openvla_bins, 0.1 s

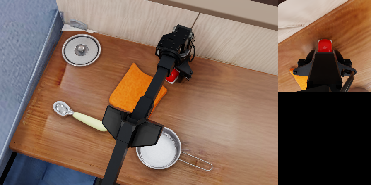R 92 -52 974, -1 46 89, 71 63 -32, 45. Camera 854, 0 -46 -89

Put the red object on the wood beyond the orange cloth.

127 125 120 127 127 128 255
